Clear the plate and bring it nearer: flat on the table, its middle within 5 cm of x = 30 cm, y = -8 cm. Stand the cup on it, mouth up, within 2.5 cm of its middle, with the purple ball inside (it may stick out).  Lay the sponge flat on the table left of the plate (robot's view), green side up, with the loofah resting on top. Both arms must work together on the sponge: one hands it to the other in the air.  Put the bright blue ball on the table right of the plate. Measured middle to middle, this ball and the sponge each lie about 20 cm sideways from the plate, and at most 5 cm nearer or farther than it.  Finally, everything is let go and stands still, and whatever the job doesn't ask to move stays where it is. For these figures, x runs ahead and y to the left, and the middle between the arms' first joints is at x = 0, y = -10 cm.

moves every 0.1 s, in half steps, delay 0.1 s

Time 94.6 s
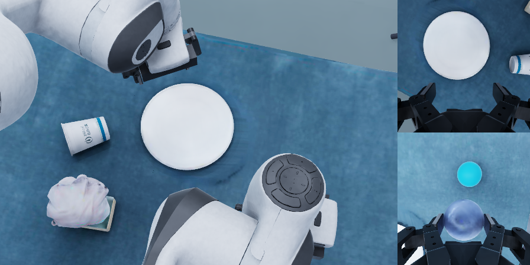C569 R525712283500600499481499402059e490613175 L483705360502600501405502469085e428591266

L531546577499538504500
L529562576499536506500
L515554558497524507500
L508564549497520507500
L503572546499518506500
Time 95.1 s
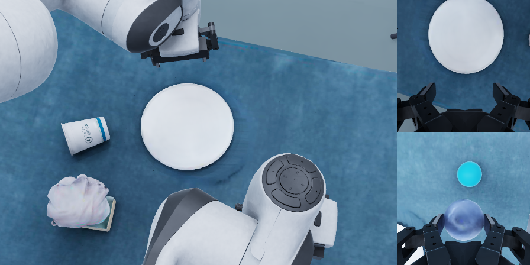C569 R525712283500600499481499402059e490613175 L490712369503600500401503488085e428600278

L498566541502514508500
L497576537502512508500
L499580537503510506500
L499582537505510505500
L496562533505508505500
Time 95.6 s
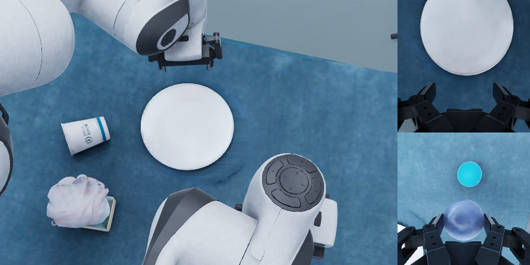C569 R525712283500600499481499402059e490613175 L493726373502600497400502497085e429610288

L494554532505508505500
L494544530507506505500
L492538530507506505500
L491534528507506505500
L491530526507506505500
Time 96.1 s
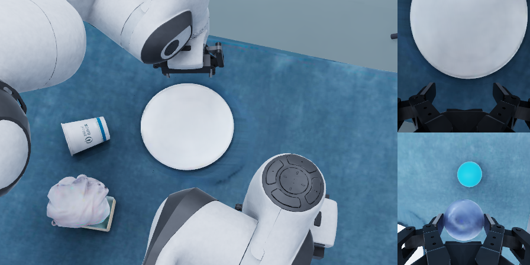C569 R525712283500600499481499402059e490613175 L494736375502600497400502500085e430616293

L491526526507504505500
L490522524507504505500
L489520525507504505500
L489520525505504507500
L489518525505504507500
